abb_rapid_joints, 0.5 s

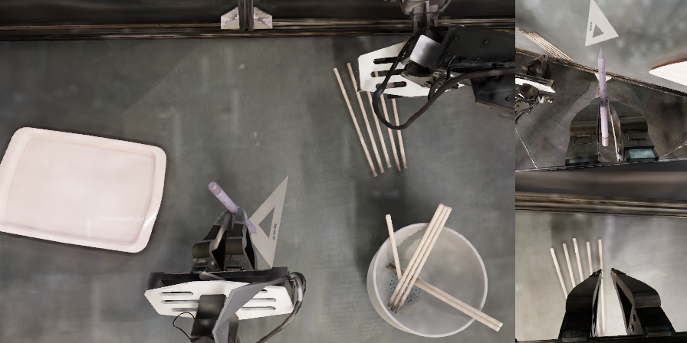R joints -44 14 26 -24 36 60, 326 -212 30, 34 0 -94, 7 -100 3, 10. L joints -9 28 11 66 73 33, 120 13 107, 86 -14 -49, -2 95 -31, 8. Camera -7 -13 703, 29 0 -96, -1 -100 0
T_ROB_R: MoveAbsJ [-44.2,14.3,26.4,-23.9,36.1,60.0], vmax, fine, tool0;
T_ROB_R: g_MoveTo 10.0;
T_ROB_L: MoveAbsJ [-9.3,28.2,10.6,65.9,72.9,33.5], vmax, fine, tool0;
T_ROB_L: g_MoveTo 8.4;

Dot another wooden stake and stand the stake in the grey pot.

T_ROB_R: MoveAbsJ [-45.9,17.7,24.0,-23.8,33.3,59.3], vmax, fine, tool0;
T_ROB_R: g_MoveTo 9.6;
T_ROB_L: g_MoveTo 0.0;
